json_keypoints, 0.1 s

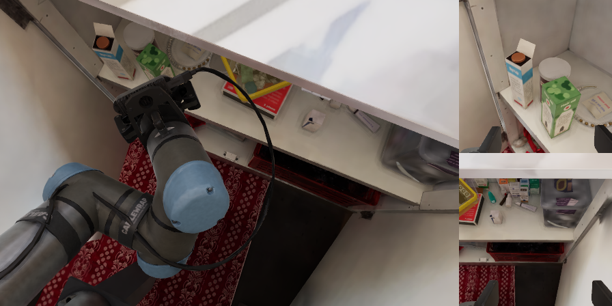R 374 -281 960, 52 1 -85, 1 -100 0, 88. L 523 239 723, 50 62 -60, 78 -63 0, 87. Camera 385 14 1253, 16 7 -98, 39 -92 0
{"right": {"points": [311.3, -282.2, 1062.5, 373.4, -227.5, 960.3, 374.7, -335.1, 960.2]}, "left": {"points": [462.4, 163.8, 794.9, 564.6, 205.0, 723.2, 481.2, 272.3, 723.1]}}

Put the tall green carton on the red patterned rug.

{"left": {"points": [515.9, 141.7, 754.2, 609.3, 205.7, 687.5, 514.2, 255.0, 687.6]}}
